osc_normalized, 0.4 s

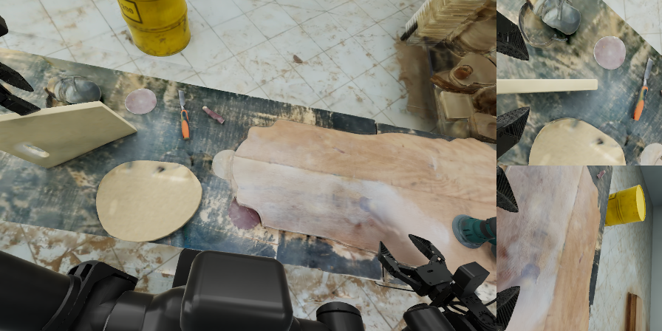R 268 -449 192, 77 30 -56, 36 -93 -1, 95. L 434 588 289, 14 -17 -97, -77 -64 0, 65. Camera 141 25 869, 36 -4 -93, 15 -98 10

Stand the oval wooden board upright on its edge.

[0.000, 0.000, 0.000, 0.000, 0.000, 0.000, -1.00, 0.003, -0.001, 0.000, -0.002, -0.001, 0.000, -0.39]
